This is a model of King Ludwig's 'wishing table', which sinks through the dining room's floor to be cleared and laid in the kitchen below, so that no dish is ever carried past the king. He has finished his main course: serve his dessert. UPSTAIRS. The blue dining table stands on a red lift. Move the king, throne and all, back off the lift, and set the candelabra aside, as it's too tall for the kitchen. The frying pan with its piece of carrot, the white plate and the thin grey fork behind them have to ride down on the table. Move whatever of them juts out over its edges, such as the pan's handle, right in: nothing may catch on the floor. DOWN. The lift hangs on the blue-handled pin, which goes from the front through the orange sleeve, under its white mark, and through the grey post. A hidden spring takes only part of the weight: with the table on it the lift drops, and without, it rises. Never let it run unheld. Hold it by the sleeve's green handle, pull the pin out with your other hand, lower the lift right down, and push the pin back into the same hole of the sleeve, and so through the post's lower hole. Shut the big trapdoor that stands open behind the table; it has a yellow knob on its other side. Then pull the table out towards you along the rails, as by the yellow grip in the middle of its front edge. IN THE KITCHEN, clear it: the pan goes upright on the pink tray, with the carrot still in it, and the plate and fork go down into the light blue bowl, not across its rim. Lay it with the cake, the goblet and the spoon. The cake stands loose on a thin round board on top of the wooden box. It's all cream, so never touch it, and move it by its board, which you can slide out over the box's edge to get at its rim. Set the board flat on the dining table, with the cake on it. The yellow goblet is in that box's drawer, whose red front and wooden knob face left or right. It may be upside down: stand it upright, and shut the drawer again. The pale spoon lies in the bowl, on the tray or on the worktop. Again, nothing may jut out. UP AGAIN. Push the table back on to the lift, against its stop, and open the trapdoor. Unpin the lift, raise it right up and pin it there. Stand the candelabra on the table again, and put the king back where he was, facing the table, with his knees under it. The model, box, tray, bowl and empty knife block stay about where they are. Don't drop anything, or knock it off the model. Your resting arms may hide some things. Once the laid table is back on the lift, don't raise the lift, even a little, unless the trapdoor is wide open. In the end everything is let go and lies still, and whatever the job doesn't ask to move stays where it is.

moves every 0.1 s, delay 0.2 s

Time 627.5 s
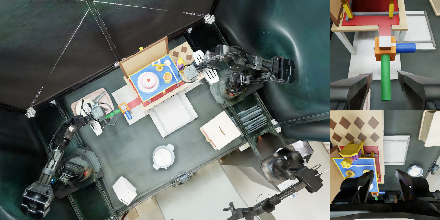C582 R535778328469594483549501413046 L435806292561572535451499587035

R504503493
R504503494
R504503494
R502504497
R501504499
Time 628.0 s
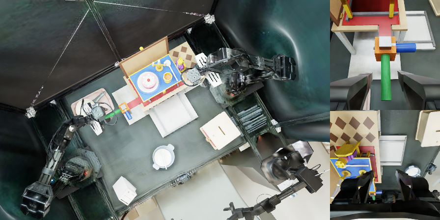C582 R538778325469594483549500413046 L435806292561572535451499587035

R499504500
R499504500
R499504500
R499504501
R499504501
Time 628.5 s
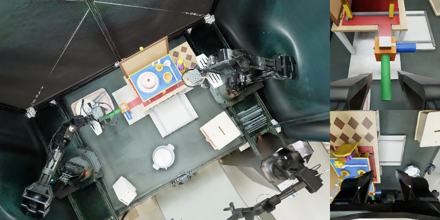C582 R538778324469594483549500413046 L435806292561572535451499587035

R499503500
R499502500
hold
hold
hold
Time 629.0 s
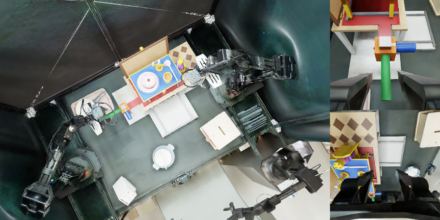C582 R538779324471594483549500413046 L435806292561572535451499587035

hold
hold
hold
hold
hold
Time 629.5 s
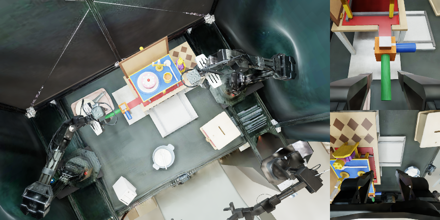C582 R538779324471594483549500413046 L435806292561572535451499587035

hold
hold
hold
hold
hold
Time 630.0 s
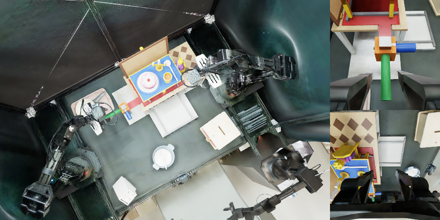C582 R538779324471594483549500413046 L435806292561572535451499587035

done
